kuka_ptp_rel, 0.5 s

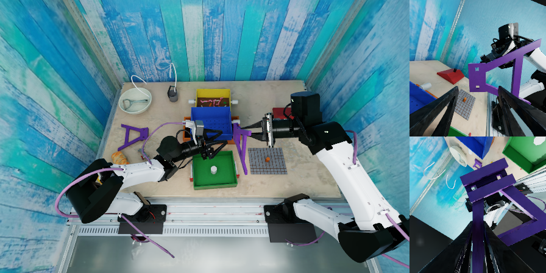R joints 17 62 67 -45 -57 105, 210 -92 329, 15 92 -36, -81 -10 -58, 16. L joints -44 80 27 64 28 -34, 224 -22 263, 29 -94 16, -86 -18 48, 68. Camera -108 22 852, 49 3 -87, 1 -100 -2

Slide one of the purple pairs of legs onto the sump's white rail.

R: PTP_REL {A1 0.27, A2 0.19, A3 0.40, A4 -0.12, A5 0.58, A6 0.27}
R: GRIP(0.0)
L: GRIP(68.0)
